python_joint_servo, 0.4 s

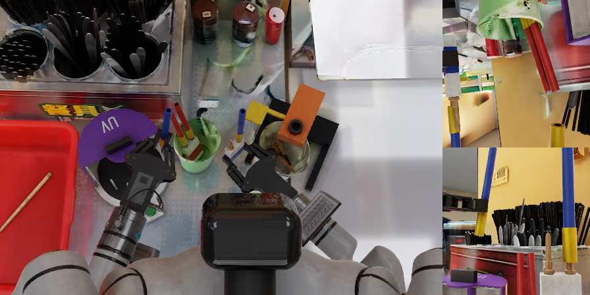R joints -25 117 -128 -83 -35 -41 31, 290 6 164, 69 72 0, 72 -69 0, 38. L joints 30 -81 160 128 -62 43 -120, 278 134 290, 94 -35 -3, 35 93 11, 11. Camera -62 38 1220, 33 0 -95, -1 -100 0
right.servo_j([-0.434, 2.042, -2.230, -1.456, -0.612, -0.720, 0.540])
right.gripper.move(0.038)
left.servo_j([0.531, -1.417, 2.795, 2.226, -1.087, 0.751, -2.103])
left.gripper.move(0.011)

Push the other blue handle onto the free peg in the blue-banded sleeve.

right.gripper.move(0.000)
left.servo_j([0.351, -1.394, 2.794, 2.219, -0.992, 0.712, -2.278])
left.gripper.move(0.000)
